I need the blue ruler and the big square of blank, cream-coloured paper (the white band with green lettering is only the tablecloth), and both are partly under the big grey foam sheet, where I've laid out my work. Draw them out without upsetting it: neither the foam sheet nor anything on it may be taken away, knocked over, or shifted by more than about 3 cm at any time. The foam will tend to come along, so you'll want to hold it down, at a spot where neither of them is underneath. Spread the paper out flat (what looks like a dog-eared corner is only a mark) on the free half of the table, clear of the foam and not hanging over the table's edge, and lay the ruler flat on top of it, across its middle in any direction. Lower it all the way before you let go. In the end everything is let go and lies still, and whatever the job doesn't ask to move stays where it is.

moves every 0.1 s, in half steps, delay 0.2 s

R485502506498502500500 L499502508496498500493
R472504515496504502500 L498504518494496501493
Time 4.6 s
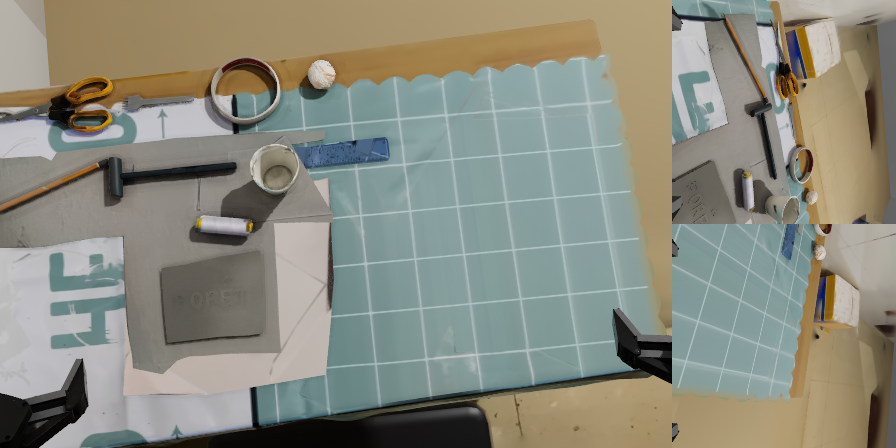C578 R583692275471559576593499536107e590661152 L424691261516555582598500481106e440665139

R444502530496504502491e531532546 L498504534490494501480e441532546
R427502540494504501491e533550570 L499508544486492500484e428548573
R405504546492504503485 L496506558483490504469
R392500555494506503490 L497504568482488502477
R373498559493506505484 L498502578480488500462
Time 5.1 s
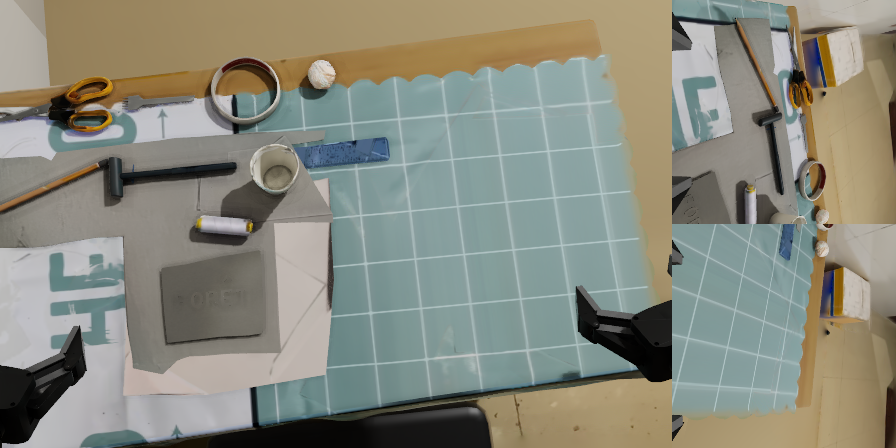C578 R571696281476565572595502530096e591670164 L422695268508567574599498490081e430672152

R365500556493506507489e419582640 L495504582480488502473
R358502547491508507482e438554628 L482518576472482503460e370468643
R365512538485512504487e434536614 L479522582463478504473e361448648
R353522520479516504478e400528590 L477528584459476504463e364430646
R330526508477516506484e411520577 L471540581453474503475e374418645
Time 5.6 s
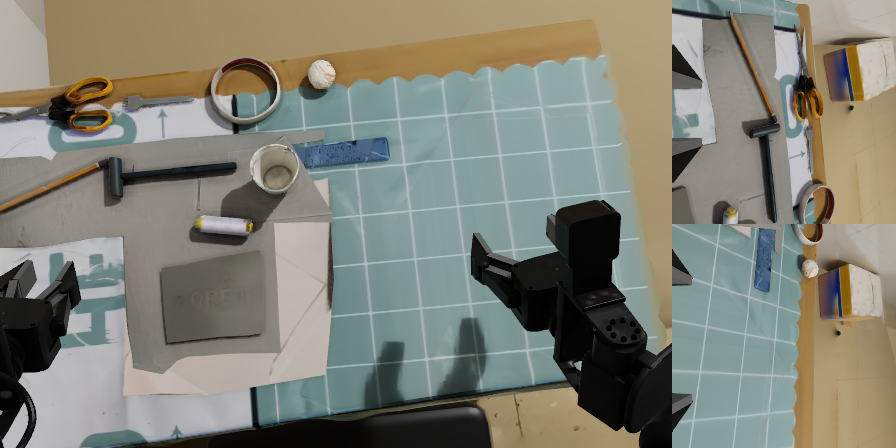C578 R545699291480570569597507521072e577687190 L424699282503575566600498498025e415678179

R317530484477514508479e433510547 L466560573461478504487e413436617
R323538461477512506487e453504527 L467574563475486505500e461464580
R360550455481504506485 L489568545492498503500
R403560467488504503491 L500556534
R438564479494504501494e512500501 L501546524
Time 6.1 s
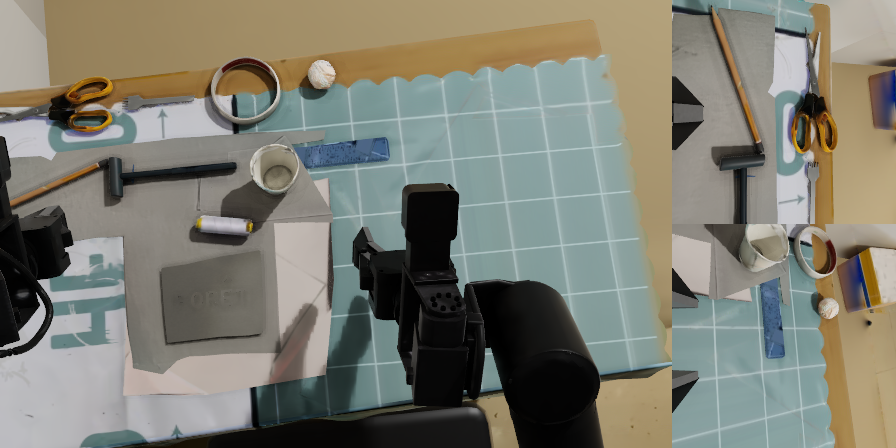C578 R510707288486580559599513506044e566690200 L419711298495586550600501510000e400670199

R458564483e533500508 L502538518e497496508
R483550492 L503528512e491492505
R488534495 L499520506
R496514500e521500514 L500510502
R500506498e517500514
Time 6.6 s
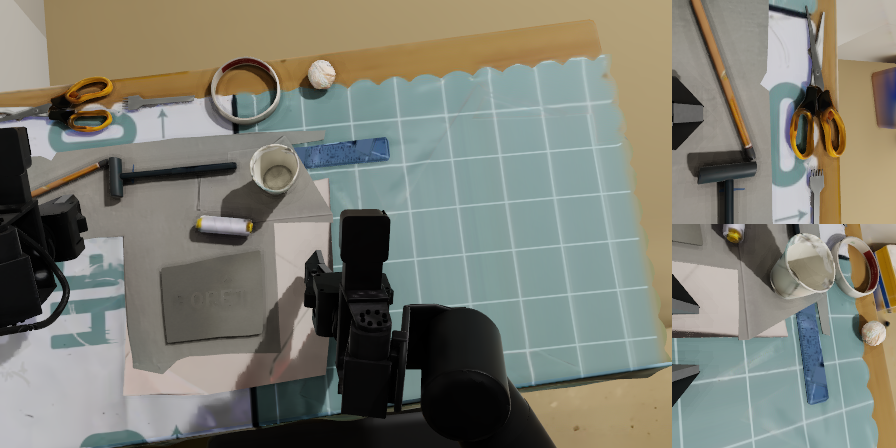C578 R500720285486581557599514504039e568690200 L420720303495587550600500509000e401670202

hold
hold
hold
R498502502 L500504500
R496506502500498500500 L500508502
R496508502e520500522 L500510500
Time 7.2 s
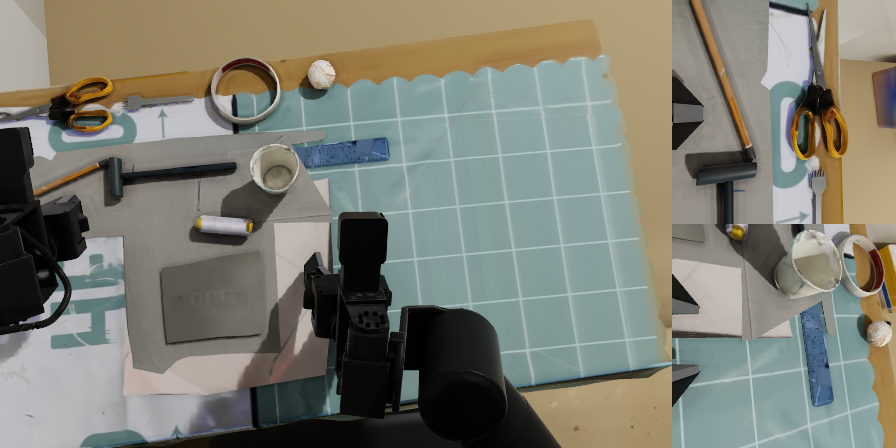C578 R500721285486581557599514504039e570690202 L419720303495586550600500509000e401670202

R498506502e526500525 L500508500
R502508502 L500508498
R500508500 L500510498
R500510500 L502512498
R500500500 L500500500
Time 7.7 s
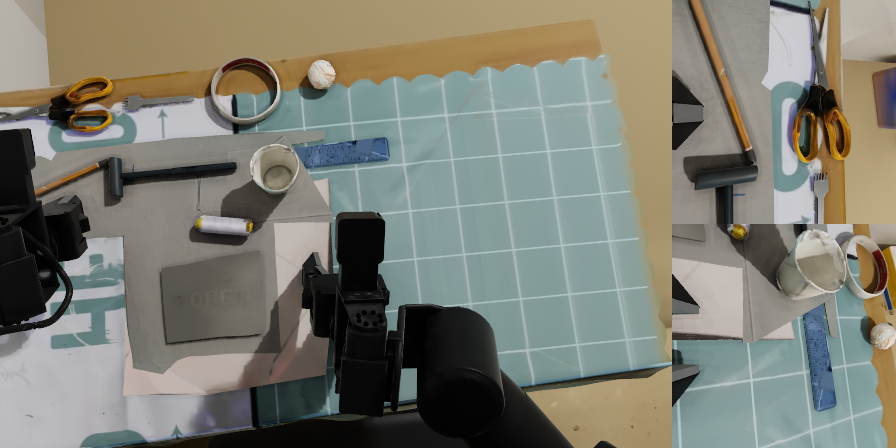C578 R500722285486581557599514505039e573690204 L419722303495586550600500509000e401670202

R500500500 L500500500
hold
hold
hold
hold
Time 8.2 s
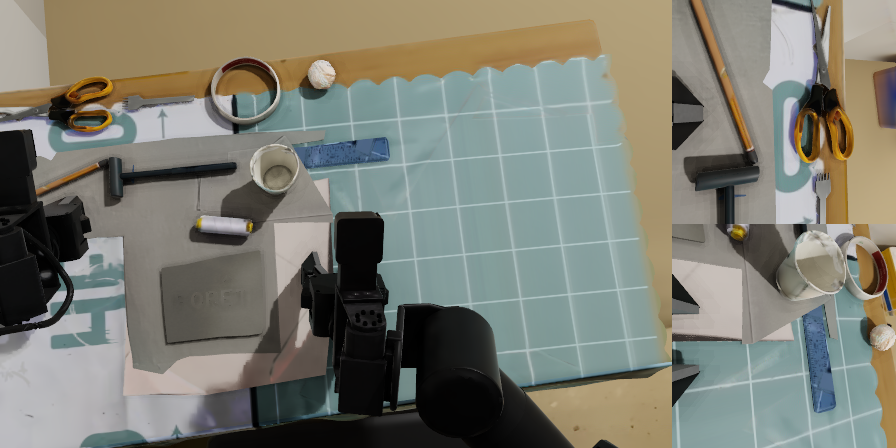C578 R500722285486581557599514505039e573690205 L419723303495587550600500509000e401670202

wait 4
R500506500502500500462 L500508500
R500506500502500500462 L500510500
R498506496500500500473 L500508498
R499506494498500500493 L501508494
R499504494498500500493 L501508494
R499504494498500500492 L501508494
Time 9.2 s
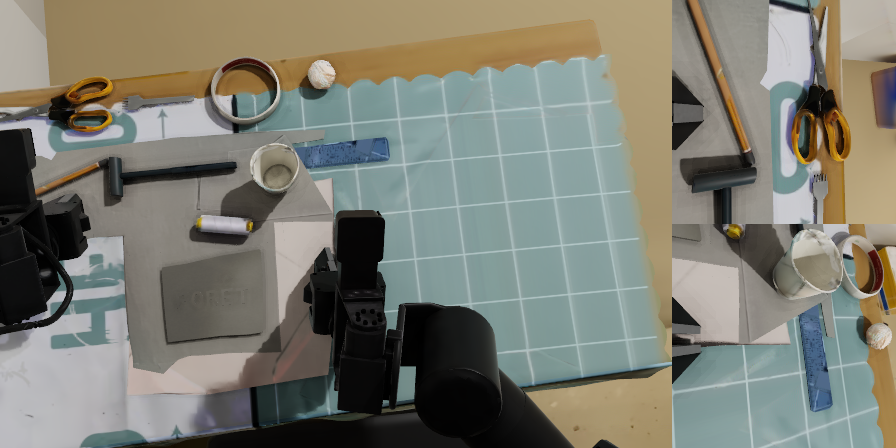C578 R500722286486580558599514504009e573690205 L419723304495586551600500509000e401670202

R499504494 L501508494
R498506496 L501506494
R498504496 L500506496
R498504496 L500506496
R500504496 L501506494
R500504496 L501504494
R498504496 L501504494
R498504496 L500506496
R498504496 L500506496
R500504496 L502506496
R500504496 L502506496
R498504496 L500506496
R504502496 L500506496
R508500497 L502506496
R520496498 L502506496
R530494501e539494510 L500506496
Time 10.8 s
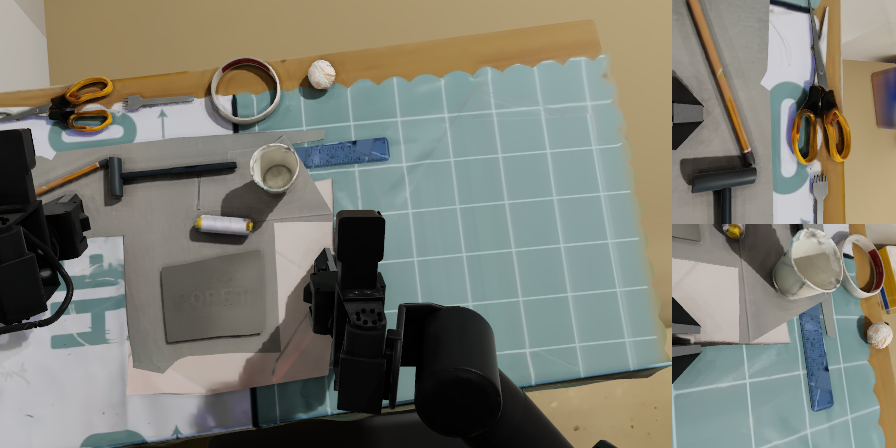C578 R500722286485581557599515504009e574690205 L419723304495586551600500509000e401670202

R546494505e551492510 L500506496
R553494510 L502506496
R563494511 L502504496
R569496509 L500504496
R577496510 L500504496
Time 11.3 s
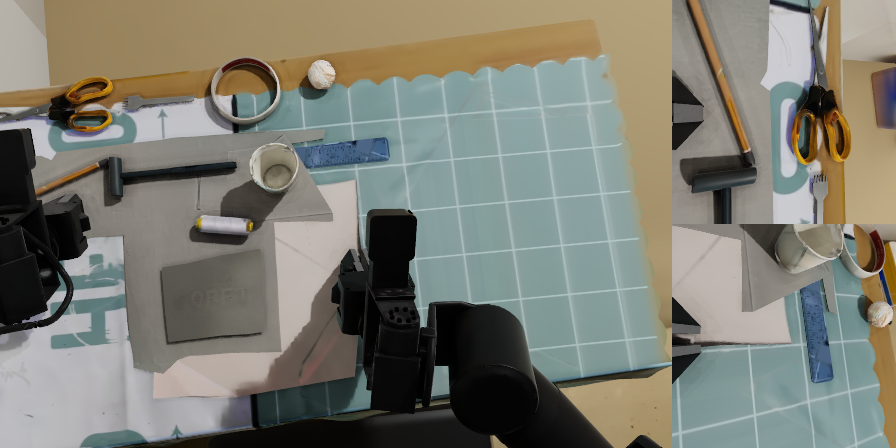C578 R510722286486581556599514505009e584688205 L419723304495586551600500509000e401670202

R584494509 L502506496
R585494511 L502506496
R585496511 L500506496
R585496511e555470474 L500506496
R588494509e551468471 L502506496
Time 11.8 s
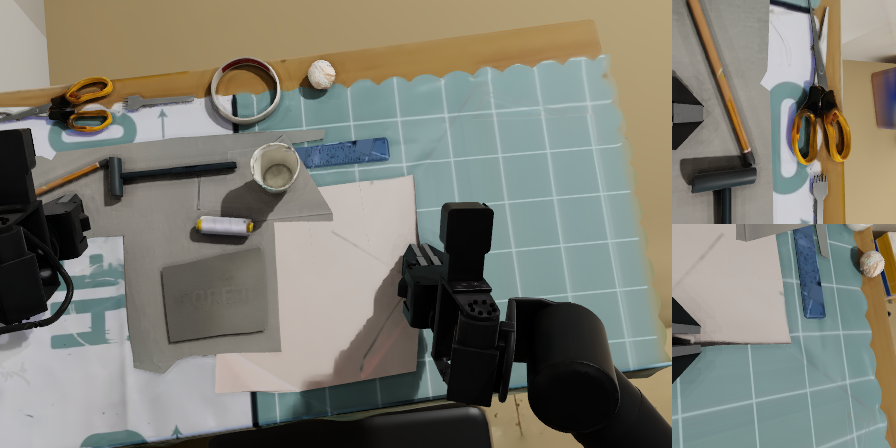C578 R530722288485581556599515505009e599682201 L419723304495586551600500509000e401670202

R586496509 L502504496
R586496509 L500504496
R586496509 L500504496
R588496509 L502504496
R586496509 L502504496
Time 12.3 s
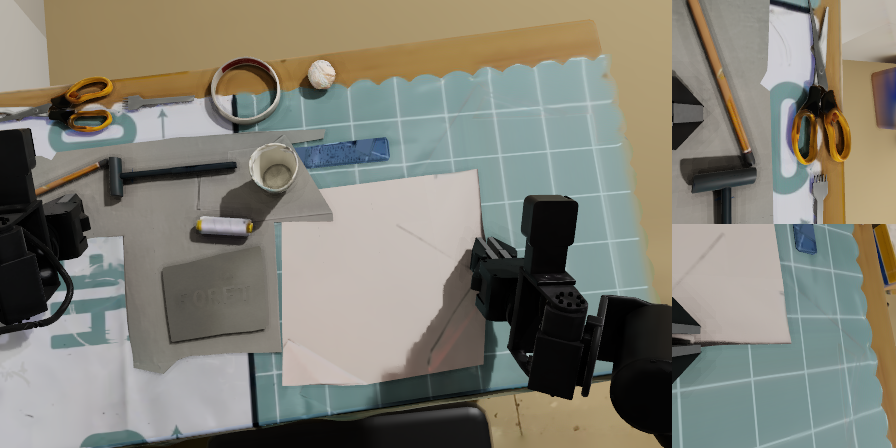C578 R550722289485581557599515505009e612673196 L419723304495586551600500509000e401670202

R586496509 L500506496
R580498509 L500506496
R574498508e520470478 L502506496
R558500506e512480481 L502506496
R548500505 L500506496
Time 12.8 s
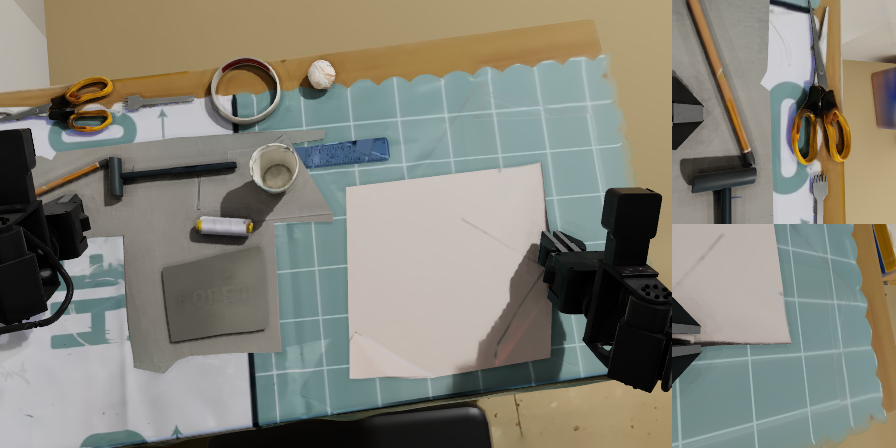C578 R570722291485581557599515505009e622662192 L419723304495586551600500509000e401670202

R532500503 L500506496
R526500503 L502504496
R512500501 L502504496
R506500503 L500504496
L500506496
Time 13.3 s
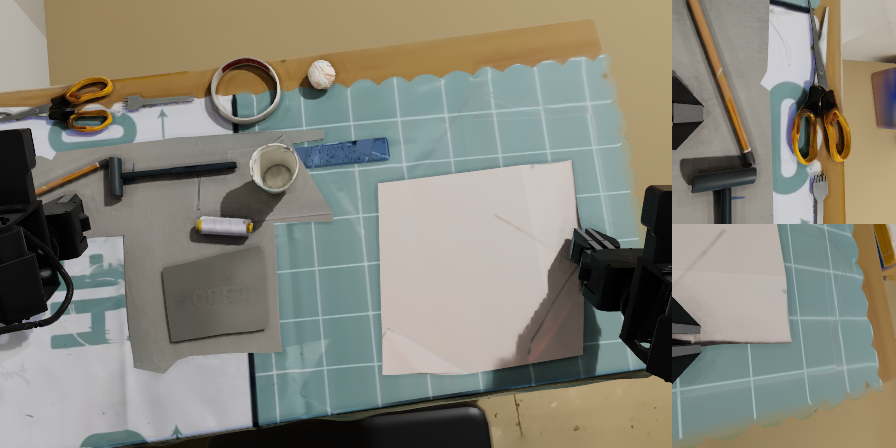C578 R577723292486581557599515504009e624659190 L419723304495586551600500509000e401670202

L502506496
L502506496
L500506496
L500506496
L502504496
R502500500500500500521 L502504496
R502500500500500500521 L500504496
R502500500500500500517 L500506496
R502500500500500498505 L502506496
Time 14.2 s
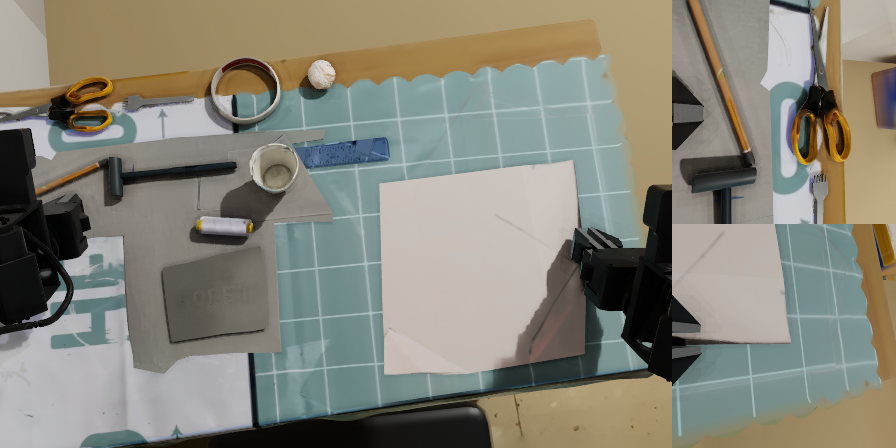C578 R577722292485581557599515504023e624659190 L419723304495586551600500509000e401670202

L502506496
L500506496
L500506496
R498486500 L502506496
R496470500 L502506496
R479450508500492498505 L500504496
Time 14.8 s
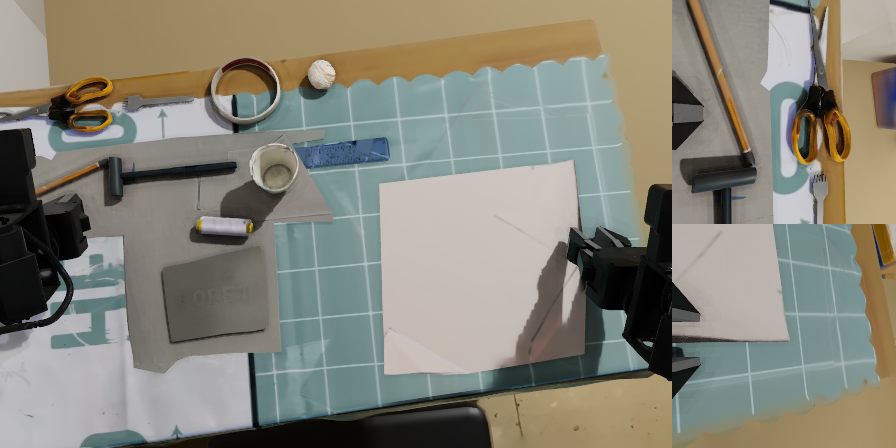C578 R578722291486581557599514504028e625659192 L419723304495586551600500509000e401670202

R464442516499482494505 L500504496
R432450531497466488506 L502504496
R405464538496454483500 L502504496
R388468546494446481505 L500504496
R380466552494444481500 L500506496
